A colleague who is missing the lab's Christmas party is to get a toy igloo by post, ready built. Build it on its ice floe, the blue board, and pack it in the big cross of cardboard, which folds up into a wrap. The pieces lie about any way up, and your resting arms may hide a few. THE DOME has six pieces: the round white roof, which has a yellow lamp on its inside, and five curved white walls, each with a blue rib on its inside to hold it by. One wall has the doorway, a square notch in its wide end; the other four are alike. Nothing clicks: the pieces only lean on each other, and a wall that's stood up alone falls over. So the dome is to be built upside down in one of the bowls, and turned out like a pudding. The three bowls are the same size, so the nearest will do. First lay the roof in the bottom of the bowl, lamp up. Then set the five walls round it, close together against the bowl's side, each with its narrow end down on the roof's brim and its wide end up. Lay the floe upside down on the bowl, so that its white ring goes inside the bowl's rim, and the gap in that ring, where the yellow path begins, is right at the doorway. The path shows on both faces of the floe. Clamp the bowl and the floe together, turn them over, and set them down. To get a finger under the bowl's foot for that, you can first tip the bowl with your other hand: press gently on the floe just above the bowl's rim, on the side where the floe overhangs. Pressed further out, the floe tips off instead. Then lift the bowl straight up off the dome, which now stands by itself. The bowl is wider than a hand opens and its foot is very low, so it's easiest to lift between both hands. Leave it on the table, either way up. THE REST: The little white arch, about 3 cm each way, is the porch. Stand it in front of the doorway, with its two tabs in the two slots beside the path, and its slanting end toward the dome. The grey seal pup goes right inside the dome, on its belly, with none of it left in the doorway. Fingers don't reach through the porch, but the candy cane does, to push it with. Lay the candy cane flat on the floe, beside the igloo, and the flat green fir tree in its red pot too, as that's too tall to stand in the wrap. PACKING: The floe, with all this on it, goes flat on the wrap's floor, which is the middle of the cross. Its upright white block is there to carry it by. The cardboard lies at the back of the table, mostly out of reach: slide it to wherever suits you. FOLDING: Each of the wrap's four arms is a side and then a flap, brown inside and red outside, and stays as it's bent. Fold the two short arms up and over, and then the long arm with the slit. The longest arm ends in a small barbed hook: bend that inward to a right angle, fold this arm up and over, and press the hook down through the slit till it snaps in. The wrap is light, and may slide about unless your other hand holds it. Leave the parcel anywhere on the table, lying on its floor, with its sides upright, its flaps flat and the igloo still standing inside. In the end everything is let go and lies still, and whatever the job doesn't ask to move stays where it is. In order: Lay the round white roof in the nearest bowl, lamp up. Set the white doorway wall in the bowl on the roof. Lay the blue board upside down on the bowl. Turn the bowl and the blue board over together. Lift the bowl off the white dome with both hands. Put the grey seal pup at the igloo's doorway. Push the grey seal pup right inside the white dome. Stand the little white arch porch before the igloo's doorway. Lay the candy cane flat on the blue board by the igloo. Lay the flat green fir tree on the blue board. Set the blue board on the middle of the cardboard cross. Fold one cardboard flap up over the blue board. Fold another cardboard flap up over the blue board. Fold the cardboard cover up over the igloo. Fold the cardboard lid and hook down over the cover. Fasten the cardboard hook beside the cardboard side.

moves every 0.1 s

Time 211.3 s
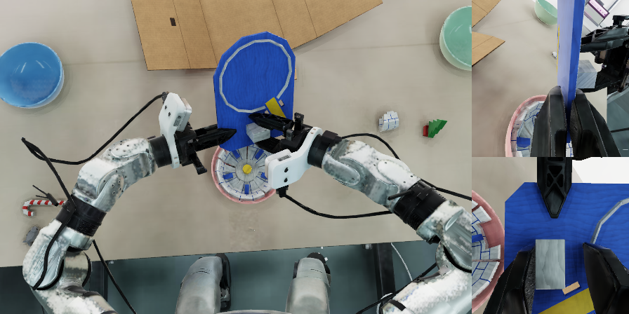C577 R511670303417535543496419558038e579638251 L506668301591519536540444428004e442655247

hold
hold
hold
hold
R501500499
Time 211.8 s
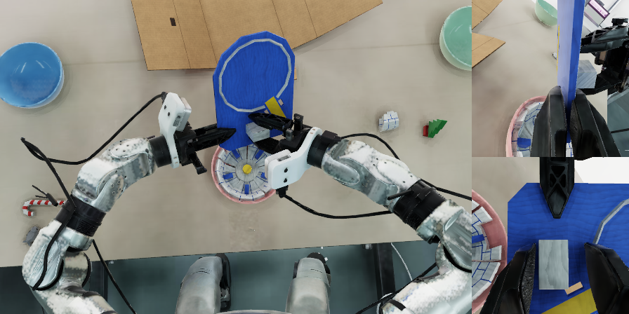C577 R511670303417535543496419559039e580638251 L506668301591519536541444427004e442655246

R502499498
R509496495
R515494492
R523493484 L499500502501500502497
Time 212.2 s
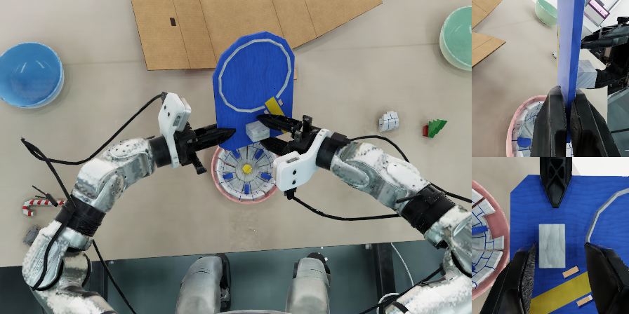C577 R515669302418536544496419558039e582636248 L506668301591519536541444428004e442654247

R527494479499500500500 L498499503502499504497
R530507468498501497519 L491499513511499519497
R529520459497502495519 L485498522520498533497
R528531451496501493524 L479501526528498541497
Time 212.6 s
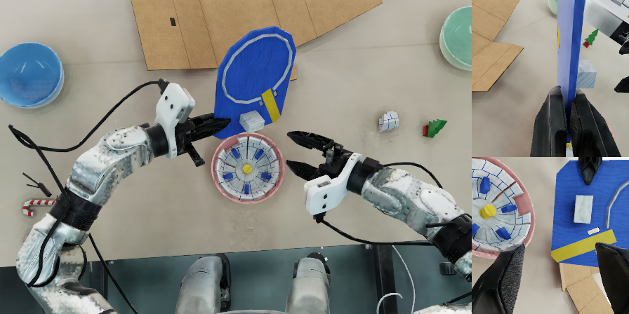C577 R528672292421540546495420560061e587632237 L503665306584534541552468421004e442649248

R526534448496500493516 L474507526531497542497
R520531452495499495508 L474509521534499541497
R516527457495498496500 L476506517537500539497
R508517473496498498500 L479504509540502536497
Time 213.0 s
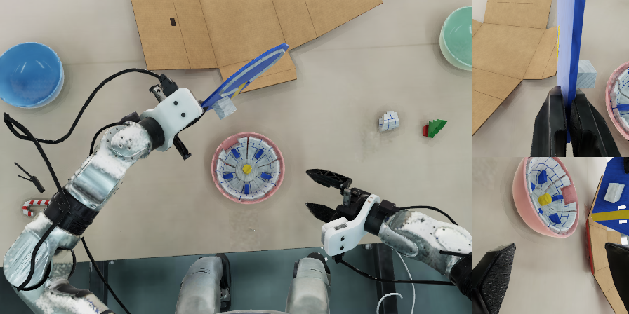C577 R535680278424546545490423563072e589628229 L495669311565552556555519419004e441644248

R504509486498499498500 L482502502541504534497
R501505494 L487502493540505530497e486505481
R502504495 L490503486538506528497e487507480
R502505496 L494499482537506524497
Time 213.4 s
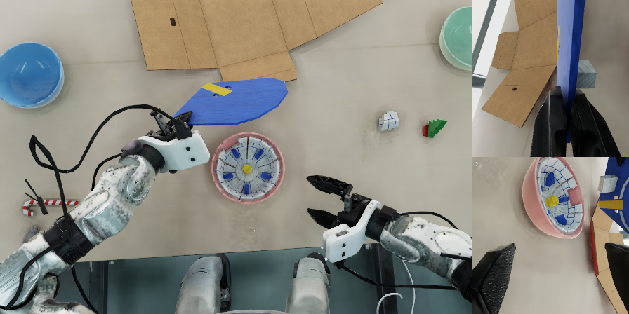C577 R536681276423547544488423563072e589628228 L488673308547544576530573439004e436644241

R502504496 L496494482536507521497
R502504496 L499499479530507517497
R502504496 L500501479526506515497
R502504496 L501500481522505513497
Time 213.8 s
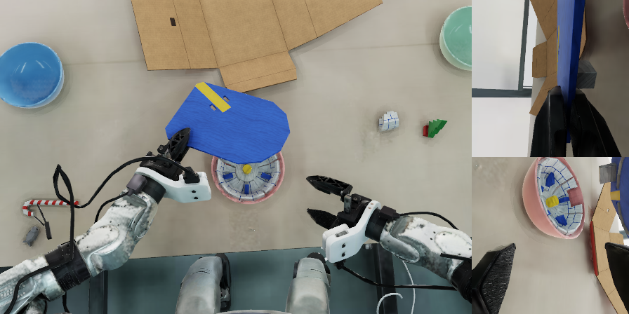C577 R536681276424547544488423563072e589628228 L487674301546528584508593465004e433645235

R503504496 L500501483520504511497
R503504496 L499501485517503509497
R501504497 L500502486515503508497
R501503497 L500501487513503508497
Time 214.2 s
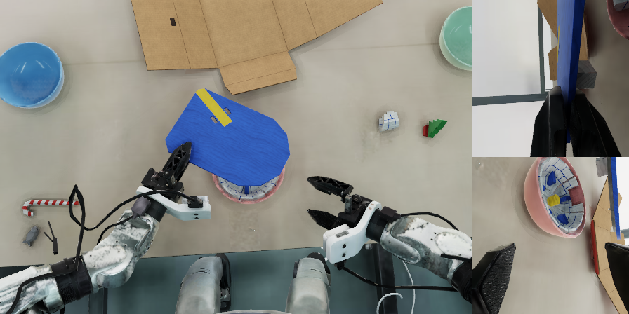C577 R536682276424548544488423563072e589628228 L487675295547518586496598482004e432646233

R501503497 L500501488512503507497
R501503497 L500501488511502506497
R501503497 L500502488511502506497
R501503497 L500501492508502504497
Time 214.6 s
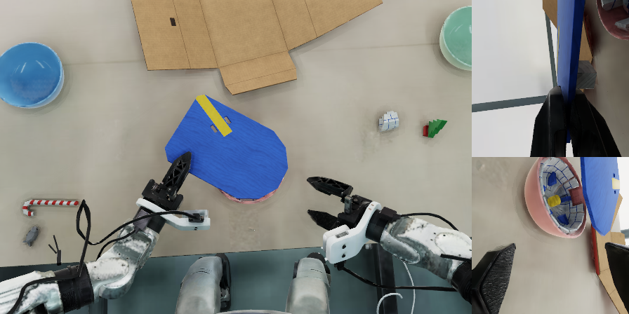C577 R536682275424548544488424563072e589628228 L487676292548513587488599492004e432647232

R501503498 L502499496505502502497
R502503498 L502499498
R502502498
R501502498
